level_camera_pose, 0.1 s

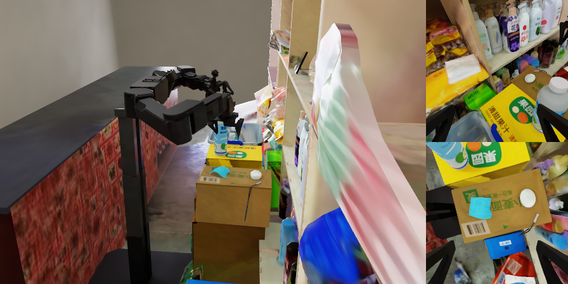R 64 546 1617, 16 94 31, 92 -2 -39, 99. L 64 465 1964, 73 31 -61, -67 16 -72, 99. Camera 964, 0 34 94, 100 0 0
R516637654516594531592498461099 L516616741573531439433516428099

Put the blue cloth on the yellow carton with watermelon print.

R515642656509595530597498475099 L513620742570532436430514430099
